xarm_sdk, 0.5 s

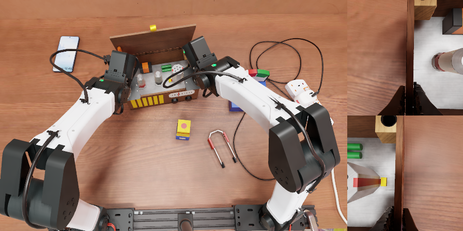R 436 -55 87, 46 7 -89, 16 -99 0, 7. L 401 176 87, 47 8 -88, 16 -99 -1, 7. Camera 65 30 792, 32 -1 -95, -3 -100 0
right.set_servo_cartesian([436.2, -54.8, 86.6, 179.7, -27.7, 9.2])
right.set_gripper_position(62)
left.set_servo_cartesian([401.2, 176.1, 86.7, -179.5, -28.2, 8.9])
left.set_gripper_position(60)

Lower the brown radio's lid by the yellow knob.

right.set_servo_cartesian([439.9, -52.9, 87.6, 178.9, -27.8, 10.8])
right.set_gripper_position(0)
left.set_servo_cartesian([399.6, 176.2, 86.8, -180.0, -27.9, 10.1])
left.set_gripper_position(0)
